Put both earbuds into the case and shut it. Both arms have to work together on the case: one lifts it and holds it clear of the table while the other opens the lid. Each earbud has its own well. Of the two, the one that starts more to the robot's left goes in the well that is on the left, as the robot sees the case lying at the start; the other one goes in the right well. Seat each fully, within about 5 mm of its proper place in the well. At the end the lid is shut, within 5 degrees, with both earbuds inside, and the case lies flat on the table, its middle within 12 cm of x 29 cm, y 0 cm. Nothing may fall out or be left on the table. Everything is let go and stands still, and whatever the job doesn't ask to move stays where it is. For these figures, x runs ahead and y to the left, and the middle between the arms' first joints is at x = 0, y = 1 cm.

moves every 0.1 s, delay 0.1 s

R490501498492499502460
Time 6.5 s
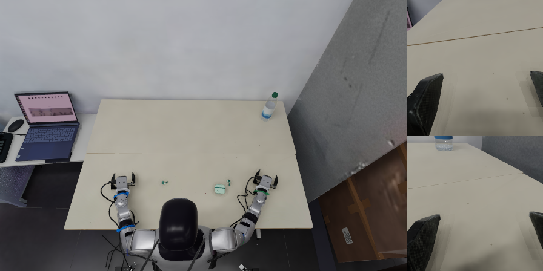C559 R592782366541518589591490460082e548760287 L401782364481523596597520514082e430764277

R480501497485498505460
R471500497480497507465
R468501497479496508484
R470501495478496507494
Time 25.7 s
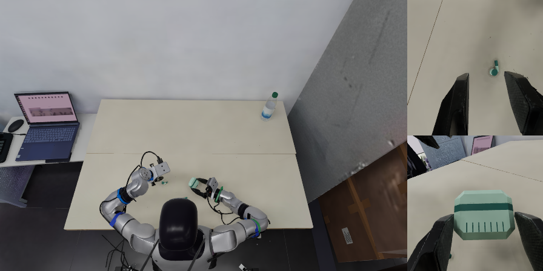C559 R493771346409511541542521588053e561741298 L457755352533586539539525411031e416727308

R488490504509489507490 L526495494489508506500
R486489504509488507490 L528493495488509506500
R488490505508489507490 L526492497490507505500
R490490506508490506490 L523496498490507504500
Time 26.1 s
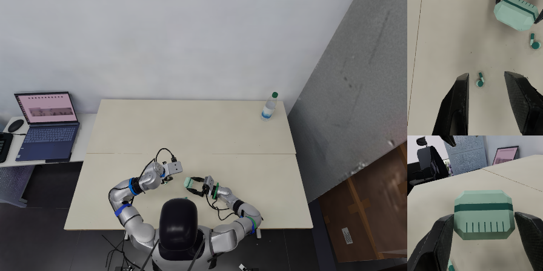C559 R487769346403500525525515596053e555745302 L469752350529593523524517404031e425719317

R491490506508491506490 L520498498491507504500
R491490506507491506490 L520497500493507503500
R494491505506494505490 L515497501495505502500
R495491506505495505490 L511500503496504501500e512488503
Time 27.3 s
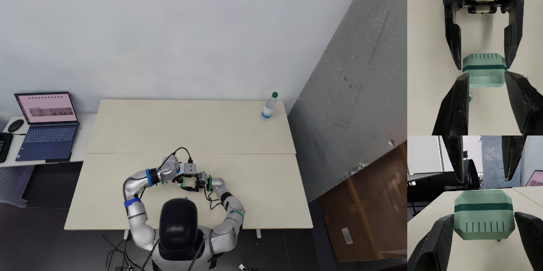C559 R478766346401485498498503600053e540751310 L480757347521598498502497400031e438712323

R500494504 L503494506
R500494504 L503493506
R500494504 L503493506
R499495502 L503493506
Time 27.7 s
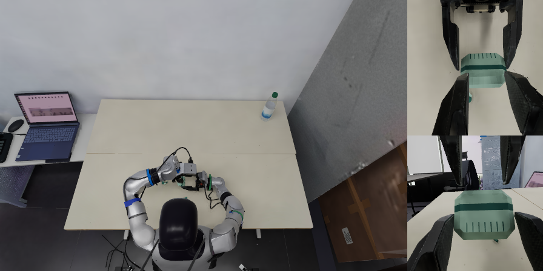C559 R478765347401485498498502600053e539751310 L480757347521598498502497400031e438712323

R499497501 L502495504
L502496502
L501498501
hold
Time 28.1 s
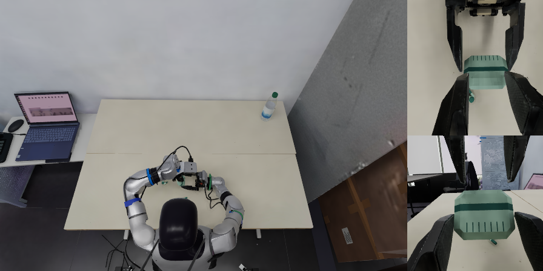C559 R478764347401484498498502600053e539751310 L480756348522598499502499400031e438711323

hold
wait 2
L500505499499500499500
L501510498499500498500
L499511498
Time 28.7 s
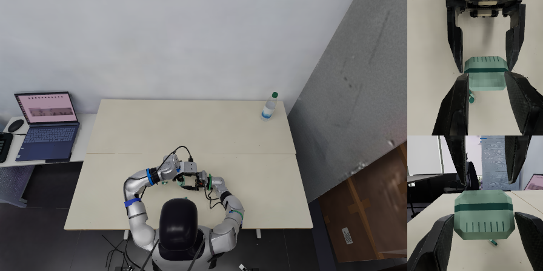C559 R478764347401484498498501600053e539751310 L480757348522597499503498400031e438712323

L498509499
L494507499
L491508499
L493505499
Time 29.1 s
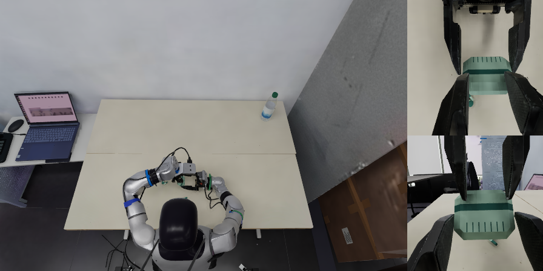C559 R478764347401484498498502600053e539751310 L479760348524597499502498400031e437714323

L493503499
L492502499
L491501499
L490501499
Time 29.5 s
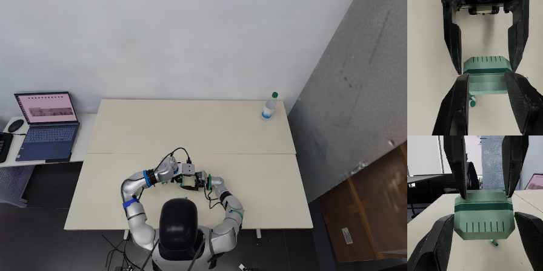C559 R478764347401484498498502600053e539751310 L479759348525597500500500400031e435714322

L490502499
L490503499
L490504499
L489506498
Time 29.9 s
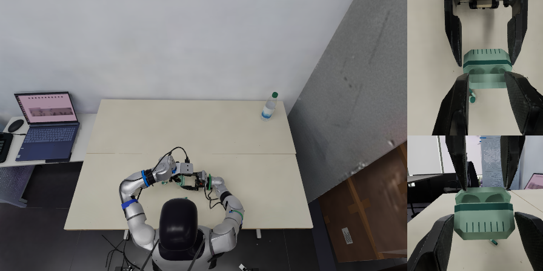C559 R478765347401484498498502600053e539751310 L477758348525597500501500400031e434714321

L489507498
L487500498
R498499499 L487493497
R498500499 L492494497
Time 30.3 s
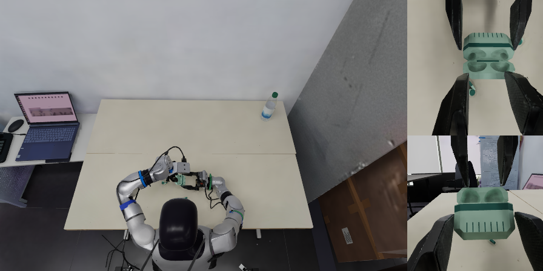C559 R479764348401484499499501600053e539751310 L474758348524597500503499400031e432713320

R499503499 L497497498
R499503499
R500502500
R500502500
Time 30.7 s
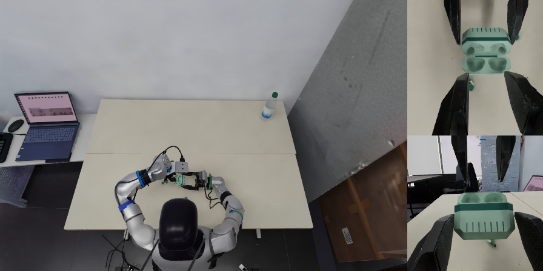C559 R478764348401483498498501600053e539751310 L472756348524597499503498400031e430712319

hold
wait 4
L498497498501497492500
L496494496502495484500
L494495487503494478500
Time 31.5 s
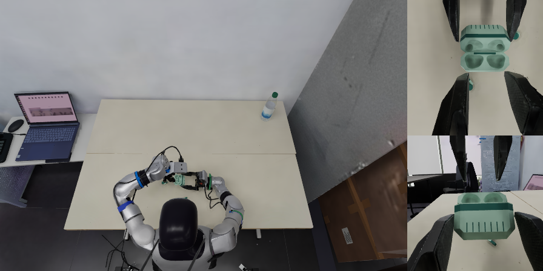C559 R478764348401484499498501600053e539751310 L470757347528596500505498400031e427713317

L496496480504495477500
L496500474505495477500
L497501471506496476500
L503509472506496476500
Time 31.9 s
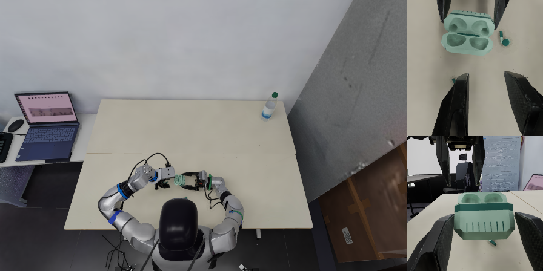C559 R478764348401484499498501600053e539751310 L465759342548588506515498401031e415720307

L511514476507497476500
L514508486507499483500
L516511494507498487500
L518519496505498489500
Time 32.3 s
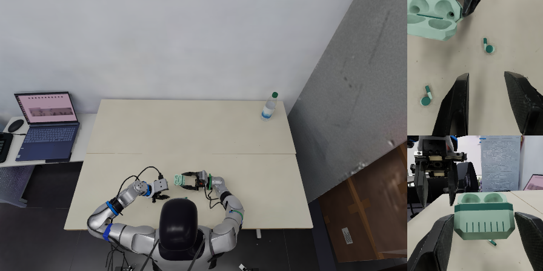C559 R478764348401484499498501600053e539751310 L466766332568572514521499402031e407726291

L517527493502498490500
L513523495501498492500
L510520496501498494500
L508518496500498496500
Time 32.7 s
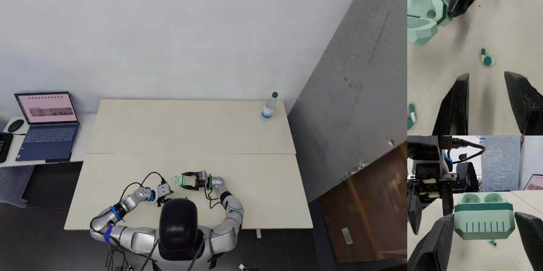C559 R478764348401484499498501600053e539751310 L471774331575564518523500403031e407732288

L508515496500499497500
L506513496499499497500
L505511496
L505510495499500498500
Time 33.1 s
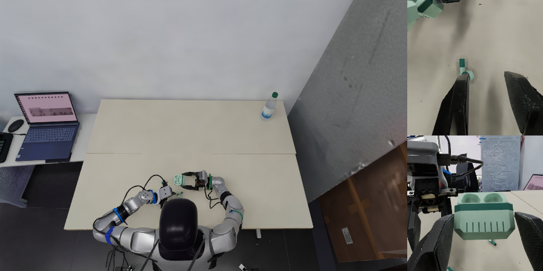C559 R478764348401484499498501600053e539751310 L473779331577561520525500403031e409737288

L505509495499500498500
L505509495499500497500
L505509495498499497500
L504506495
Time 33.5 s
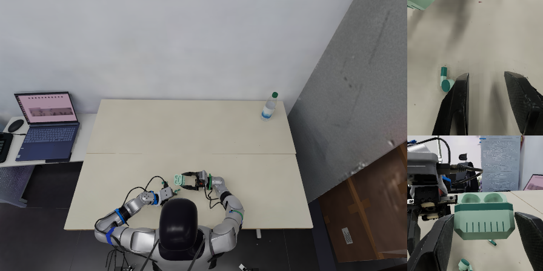C559 R478764348401484499498501600053e539751310 L475781331578559521525501403031e409739288

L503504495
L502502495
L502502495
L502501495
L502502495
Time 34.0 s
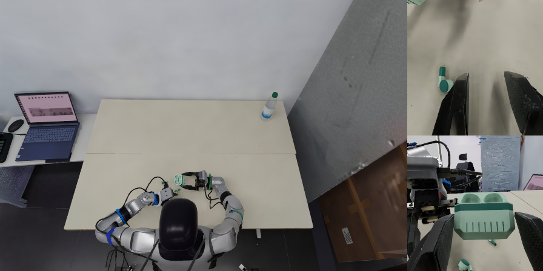C559 R478764348401484499498501600053e539751310 L475782330578559521526500403031e410740287

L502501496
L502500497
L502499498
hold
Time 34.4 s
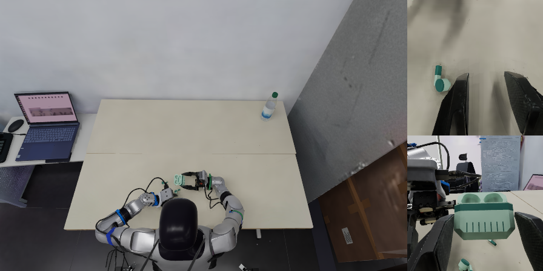C559 R478764348401484499498501600053e539751310 L475783330578559520526499403031e410740287

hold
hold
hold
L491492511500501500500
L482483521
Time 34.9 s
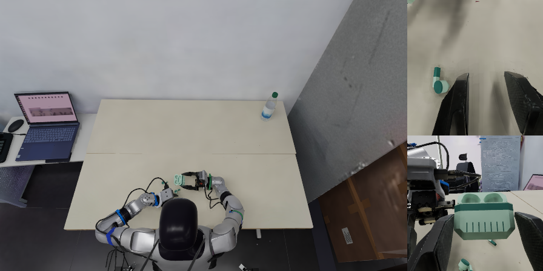C559 R478764348401484499498501600053e539751310 L475782330579558520525499403031e410740287

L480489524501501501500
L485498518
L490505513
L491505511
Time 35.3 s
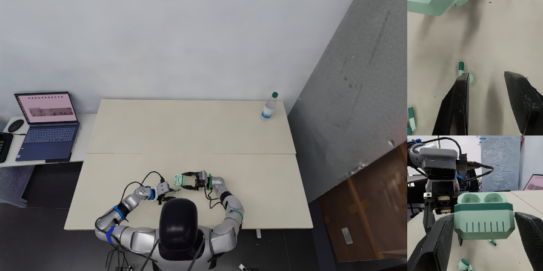C559 R478764348401484499498502600053e539751310 L470780336579559519524498403031e410739289

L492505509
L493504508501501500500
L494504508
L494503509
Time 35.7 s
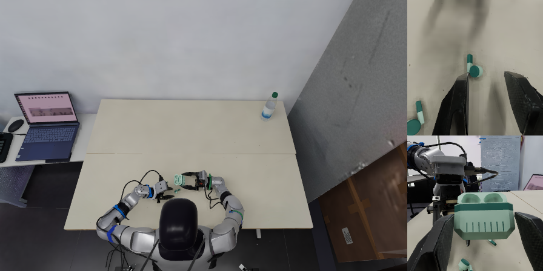C559 R478764348401484499498502600053e539751310 L468782338579558518524498403031e410740290

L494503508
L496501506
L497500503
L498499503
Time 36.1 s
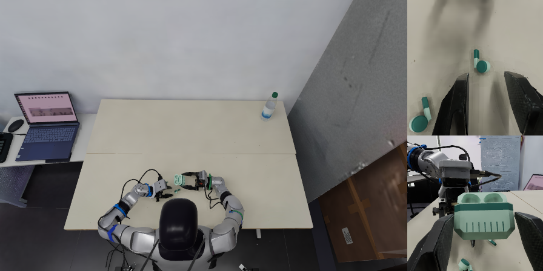C559 R478764348401484499498502600053e539751310 L467783339579558518524498403031e411741291

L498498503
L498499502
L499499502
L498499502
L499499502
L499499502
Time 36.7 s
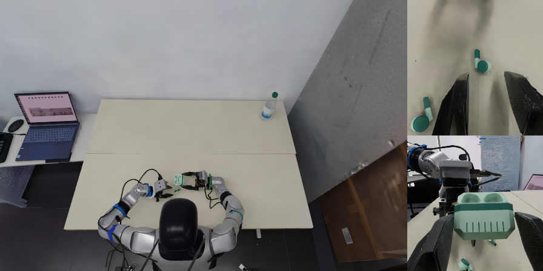C559 R478764348401484499498502600053e539751310 L467783340579558518523498403031e411741291

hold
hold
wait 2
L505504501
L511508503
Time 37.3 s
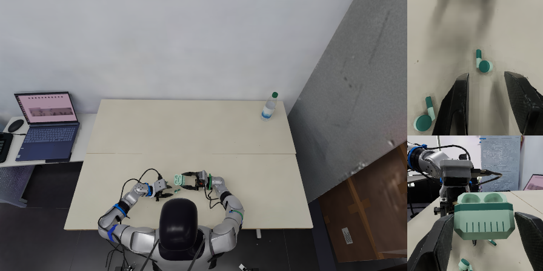C559 R478764348401484499498502600053e539751310 L467783340579558518523499403031e411741291

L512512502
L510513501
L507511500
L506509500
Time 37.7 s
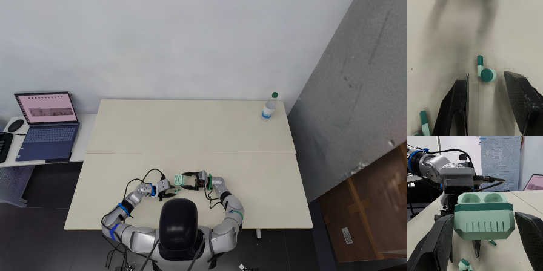C559 R478764348401484499498502600053e539751310 L471786341579558518523499403031e413744293

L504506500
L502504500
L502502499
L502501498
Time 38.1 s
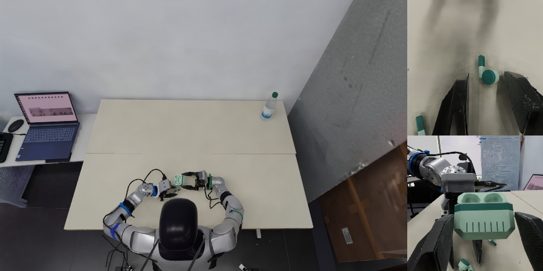C559 R478764348401484499498502600053e539751310 L471787342579559519523499403031e414745294

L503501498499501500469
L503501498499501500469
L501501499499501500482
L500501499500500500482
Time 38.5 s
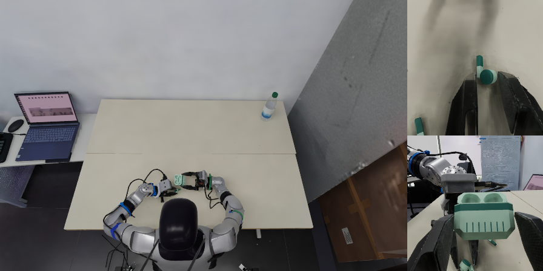C559 R478764348401484499498502600053e539751310 L472787342579559518523499403018e414744294

L500501499500500500482
L499492500497502507490
L497483500494503513490
L491473500492504517490
L485470499490504519490
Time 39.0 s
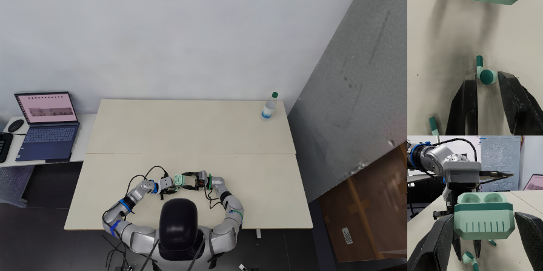C559 R478764348401484499498502600053e539751310 L471783343573567515520499402018e414740298

L478468501489503520490
L475467503489503520490
L472466504489502519490
L469466507490502520490
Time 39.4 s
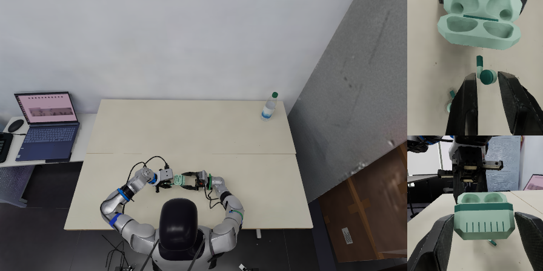C559 R478764348401484499498502600053e539751310 L465769344556583503514493401018e415728306

L468466508490501520490
L469465509490502521490
L477469509490502521490
L485472510491502521490
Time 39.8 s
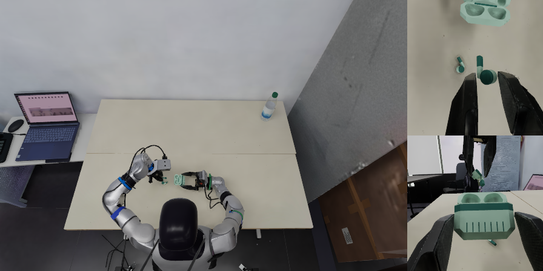C559 R478764348401484499498502600053e539751310 L456755347535593491511487402018e421715312

L504487508491501517490
L520500505491499513490
L524506505493498510490
L521503506497497508490
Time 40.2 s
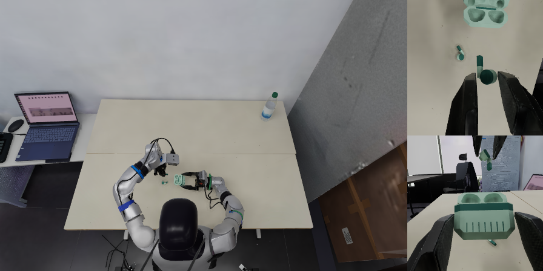C559 R478764348401484499498502600053e539751310 L459750350516597482508480402018e432704318

L517504506498497506490
L516504505499498505490
L513502506500498504490
L508500506501498503490
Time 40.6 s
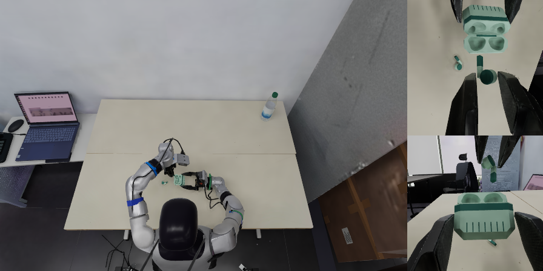C559 R478764348401484499498502600053e539751310 L468753350506597476509476403018e444703322

L505501505501498504490
L503502504500499505490
L503502503500500506490
L502502504500499505490
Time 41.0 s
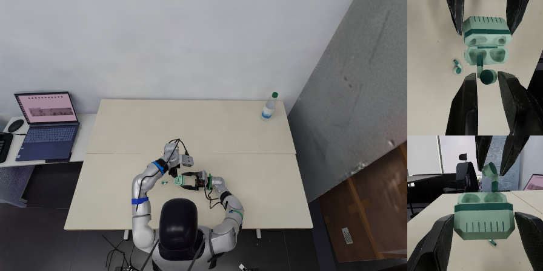C559 R478764348401484499498502600053e539751310 L471755350500597474510474404018e451703323

L501502504500499505490
L501502505500499505490
L500499505501499504490
L498497506502498502490
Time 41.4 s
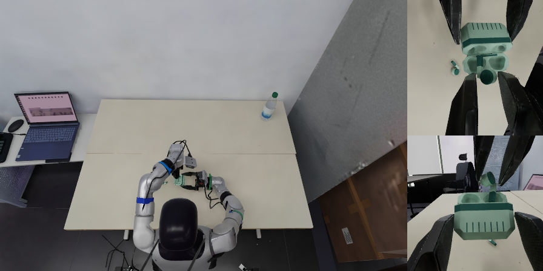C559 R478764348401484499498502600053e539751310 L473757349494596471510472405018e456703323

L497495507503498500490
L497495506503498500490
L497495506503498501490
L497495506503498501490
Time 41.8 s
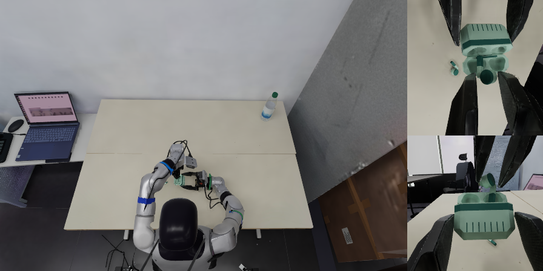C559 R478764348401484498498502600053e539751310 L473757349494595471511471405018e458703323

L498496505503499500490
L500498502
hold
hold
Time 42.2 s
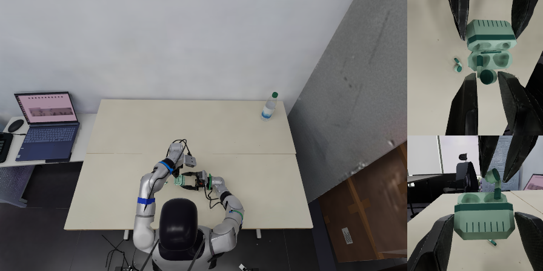C559 R478764348401484498498502600053e539751310 L472756351494596473512474404018e458702323

hold
L501500501502501498490
L501501502503502496490
L502502501502502497490
L503503500
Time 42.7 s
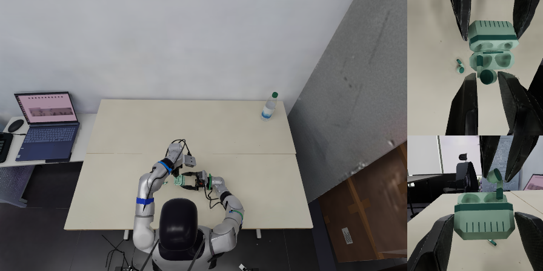C559 R478764348401484498498502600053e539751310 L472756351496597475510476403018e456702323

L504504500
L505506499
L504507500
L502506502
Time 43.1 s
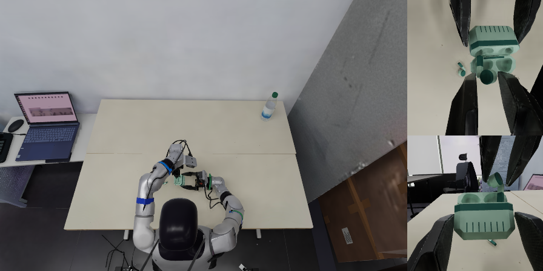C559 R478764348401484498498502600053e539751310 L473757351496597476508476403018e457702323

L502505502
L502504502e507500499
L503504500e507498499
L503504499
